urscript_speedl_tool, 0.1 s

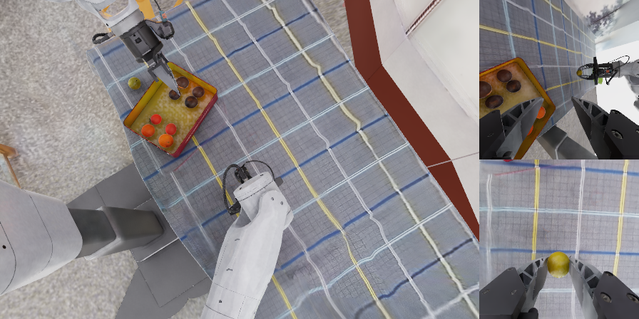R 33 808 68, -5 99 17, 86 -4 51, 32. L -164 691 325, 48 68 -56, 24 -71 -67, 50. Camera 878, 0 98 20, 100 0 0

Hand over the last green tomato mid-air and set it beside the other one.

speedl(in_tool([0.008, -0.001, -0.023, 0.00, 0.00, 0.00]), a=5) # right
rq_move(160) # right
speedl(in_tool([0.011, 0.014, 0.005, -0.01, 0.02, 0.01]), a=5) # left
rq_move(91) # left
